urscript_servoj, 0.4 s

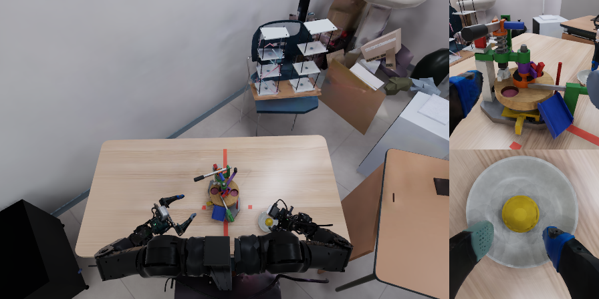R joints 6 60 -52 78 28 25 -7, 202 -210 37, 27 42 -87, 84 -54 -1, 45. L joints -3 -62 54 78 -27 -22 -62, 235 139 204, 54 -84 6, -84 -54 -1, 83. Camera -131 -18 1224, 52 1 -86, -2 -100 -2
servoj([0.0977, 1.0537, -0.9049, 1.3690, 0.4945, 0.4366, -0.1144]) # right
rq_move(132) # right
servoj([-0.0505, -1.0787, 0.9495, 1.3634, -0.4666, -0.3813, -1.0883]) # left
rq_move(27) # left

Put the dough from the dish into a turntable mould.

servoj([0.1247, 0.9961, -0.9150, 1.3098, 0.4633, 0.4381, -0.1007]) # right
rq_move(136) # right
rq_move(24) # left
